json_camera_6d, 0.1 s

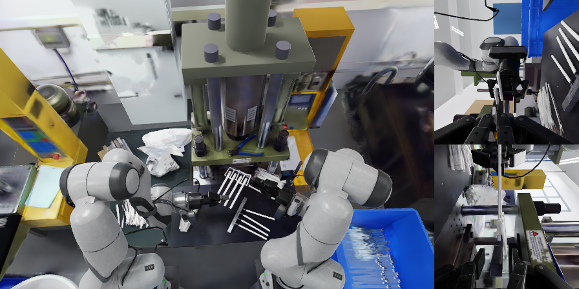R 182 173 1209, -86 -44 27, 1 -53 -85, 41. L 41 239 1168, 100 -9 -2, 7 53 85, 3. Camera 1327, -2 -53 -85
{"right": {"position": [0.182, 0.173, 1.209], "rotation": [-0.518, 0.722, -0.459, 0.006, -0.534, -0.846], "gripper": 0.041}, "left": {"position": [0.041, 0.239, 1.168], "rotation": [0.068, 0.843, -0.534, 0.068, 0.530, 0.845], "gripper": 0.003}}

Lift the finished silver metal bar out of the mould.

{"right": {"position": [0.180, 0.171, 1.211], "rotation": [-0.504, 0.721, -0.475, 0.003, -0.549, -0.836], "gripper": 0.001}, "left": {"position": [0.041, 0.239, 1.168], "rotation": [0.067, 0.842, -0.536, 0.068, 0.532, 0.844], "gripper": 0.000}}
